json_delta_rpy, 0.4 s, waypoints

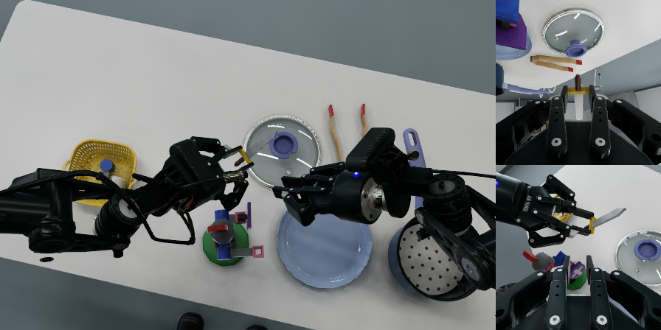R 394 -53 232, 11 76 -64, 80 -45 -40, 25. L 439 30 194, 60 -48 -63, 70 71 13, 33. Camera 205 -28 992, 27 5 -96, 19 -98 0

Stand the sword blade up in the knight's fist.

{"right": {"position": {"x": 33.9, "y": -6.9, "z": 33.8}, "rotation": {"roll": 9.8, "pitch": 13.5, "yaw": -11.8}, "grip": 0.25}, "left": {"position": {"x": -17.6, "y": -32.2, "z": 42.3}, "rotation": {"roll": -4.9, "pitch": -14.5, "yaw": -10.2}, "grip": 0.00}}
